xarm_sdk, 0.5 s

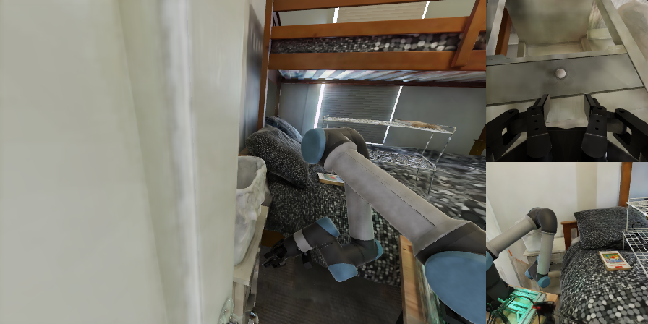R 523 41 -174, 62 39 -68, -43 90 13, 43. Camera 260 558 456, 59 -73 -34, -77 -63 4
arm.set_servo_cartesian([523.4, 41.4, -173.9, 169.5, 46.2, -162.2])
arm.set_gripper_position(435)

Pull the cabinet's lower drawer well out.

arm.set_servo_cartesian([524.9, 39.5, -203.1, 158.9, 35.4, -167.2])
